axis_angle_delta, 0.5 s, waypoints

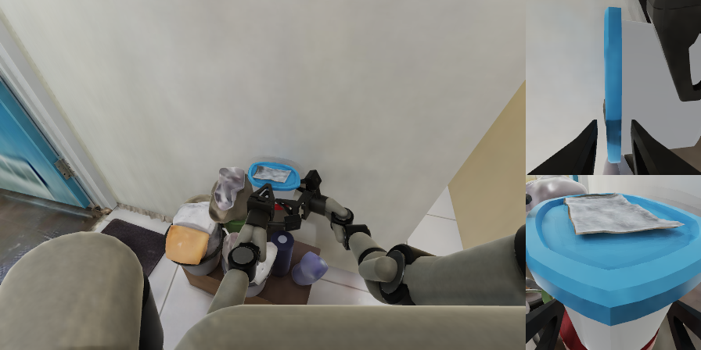R 589 -12 513, 51 85 -14, 85 -52 -1, 82. L 549 46 569, 97 -25 0, 0 1 -100, 27. Base. Camera 65 62 1126, 70 0 -72, 0 -100 1

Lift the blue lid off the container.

right position: 0.0 0.0 0.0; rotation: 0.79 0.18 0.58 0.2; gripper: 7.3
left position: 0.0 0.0 0.0; rotation: 0.34 -0.91 -0.24 0.1; gripper: 0.0
base: 0.0 0.0 0.0
